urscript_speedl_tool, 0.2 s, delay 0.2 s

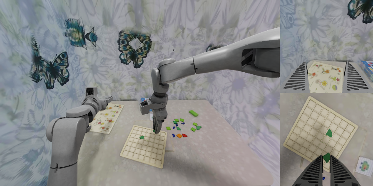R 91 518 457, 0 100 -1, -25 1 97, 22. L -242 389 601, -9 34 93, 99 0 10, 119. Base. Camera 581, 0 51 86, 100 1 0

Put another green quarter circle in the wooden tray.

speedl(in_tool([0.198, 0.031, 0.055, -0.01, 0.02, -0.63]), a=5) # right
rq_move(220) # right
speedl(in_tool([0.000, 0.000, 0.000, 0.00, 0.00, 0.00]), a=5) # left
rq_move(3) # left
set_base([0.000, 0.000, 0.00])
